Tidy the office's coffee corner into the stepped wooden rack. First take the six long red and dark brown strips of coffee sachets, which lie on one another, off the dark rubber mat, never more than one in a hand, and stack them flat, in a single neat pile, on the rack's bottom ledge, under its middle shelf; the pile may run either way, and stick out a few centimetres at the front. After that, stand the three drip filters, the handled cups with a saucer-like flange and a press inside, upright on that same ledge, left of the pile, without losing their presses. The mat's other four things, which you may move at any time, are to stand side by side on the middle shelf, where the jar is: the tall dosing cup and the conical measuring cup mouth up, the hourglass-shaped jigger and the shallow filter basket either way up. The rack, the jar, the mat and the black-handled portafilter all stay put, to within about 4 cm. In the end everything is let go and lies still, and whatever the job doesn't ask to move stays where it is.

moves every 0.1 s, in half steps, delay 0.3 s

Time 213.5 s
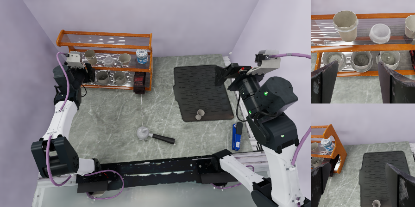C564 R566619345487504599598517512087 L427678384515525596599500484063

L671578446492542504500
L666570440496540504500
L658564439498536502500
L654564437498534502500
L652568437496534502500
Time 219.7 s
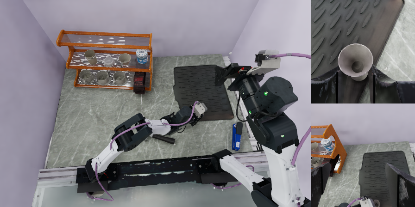C564 R566619345487504599598517512087 L568729349582533547550499413031

L386384523504480494490
L360400534502474496490
L337414539502470498490
L327418540502468496490
L322422538502468496490
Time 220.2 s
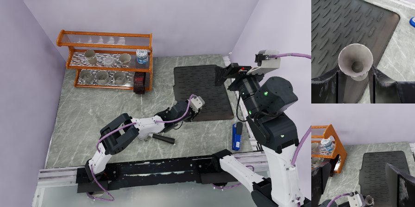C564 R566619345487504599598517512087 L553710352579530554557500418031

L322426534502468496490
L322434532502468496490
L322446528500468498490
L320460526500468498490
L318472523500468500490
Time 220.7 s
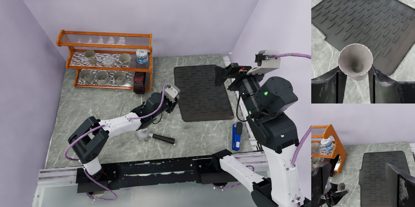C564 R566619345487504599598517512087 L523698360567528568571500430031

L319482519498468502490
L321488516498470502490
L327490514498472502490
L329494512498474502490
L333506514496476504490
